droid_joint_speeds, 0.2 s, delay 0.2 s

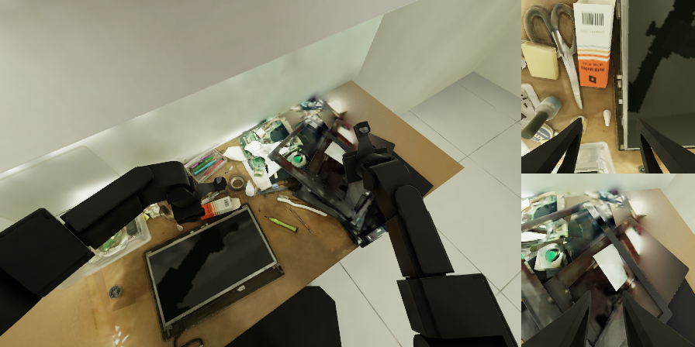R joints -3 10 5 -91 -1 8 44, 575 -222 169, 75 5 -66, 21 -96 17, 31. L joints 21 -34 -47 85 32 -32 -77, 447 212 99, -1 2 -100, -92 -39 0, 54. Torso joints 0. Base. Camera 217 26 694, 50 0 -86, 0 -100 0

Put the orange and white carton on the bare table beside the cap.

[0.00, 0.00, 0.00, 0.00, 0.00, 0.00, 0.00, 0.68, 0.08, 0.18, -0.14, -0.48, -0.23, -0.07, 0.33, 0.44, 0.000, 0.000, 0.000, 0.00]
